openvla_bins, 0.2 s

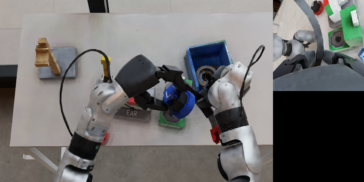R 156 30 952, -69 59 41, 18 -41 90, 9, tips -23 79 126, -23 97 123, -56 47 56. L 77 13 833, 75 47 48, 64 -70 -31, 42, tips 12 52 126, 11 102 132, 44 34 51. Camera 1029, 0 -34 -94

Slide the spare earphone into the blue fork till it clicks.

128 128 128 128 128 128 0 128 128 128 128 128 128 128 128 128 126 128 125 128 128 127 63 128 128 128 128 128 128 128 128 128
